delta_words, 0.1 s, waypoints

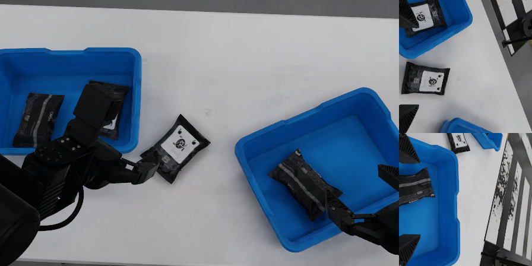R 257 754 234, -35 58 74, 91 3 41, 99. L -115 736 301, 36 74 57, 83 2 -55, 106. Camera 908, 0 92 39, 100 0 0

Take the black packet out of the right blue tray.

R left 28 down 50 away 14 tipnear 11 ccw 11 tipright 7 close 5 L right 53 down 51 away 27 tipnear 12 cw 6 tipleft 11
